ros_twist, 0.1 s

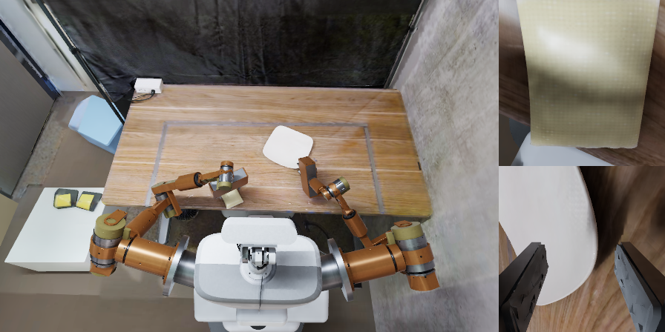R 475 -186 50, 74 22 -64, -61 -20 -77, 31. L 348 128 47, 8 4 -100, 49 -87 0, 84. Camera -181 9 1252, 48 3 -88, 3 -100 -1

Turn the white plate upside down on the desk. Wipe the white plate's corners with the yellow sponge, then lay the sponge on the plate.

right_twist: {linear: {x: -0.002, y: 0.010, z: -0.003}, angular: {x: 0.08, y: -0.02, z: 0.07}}
right_gripper: {position: 0.030}
left_twist: {linear: {x: -0.012, y: -0.004, z: -0.020}, angular: {x: 0.00, y: 0.00, z: 0.00}}
left_gripper: {position: 0.084}
